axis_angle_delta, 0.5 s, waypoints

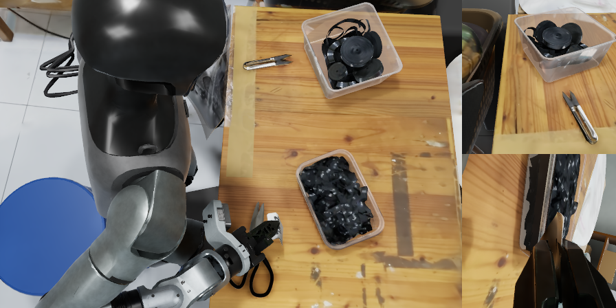R 162 -157 89, 78 37 -51, 48 17 86, 4. L 158 281 182, 91 -33 -24, -34 -94 1, 82. Camera 71 -239 853, 6 28 -96, 98 -20 0

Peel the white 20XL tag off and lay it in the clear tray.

right position: 7.2 3.7 1.0; rotation: -0.70 0.49 0.52 6.1; gripper: 0.0
left position: 0.0 0.0 0.0
